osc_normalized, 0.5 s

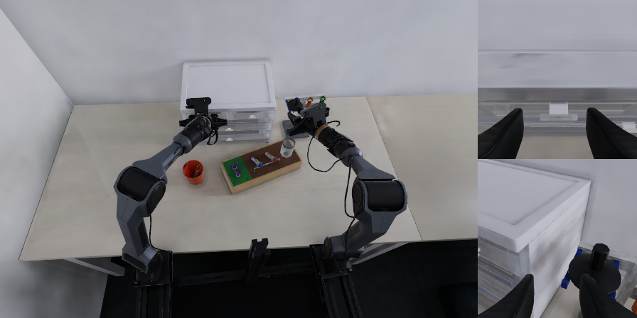R 453 -209 234, 85 43 -31, 47 -88 4, 35. L 473 117 186, 71 1 -71, 1 -100 -1, 49. Camera -159 30 990, 50 -3 -87, -5 -100 1

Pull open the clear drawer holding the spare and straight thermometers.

[0.100, -0.123, 0.021, 0.085, -0.060, 0.155, 0.28, -0.007, 0.008, -0.004, 0.007, 0.011, 0.008, -0.01]
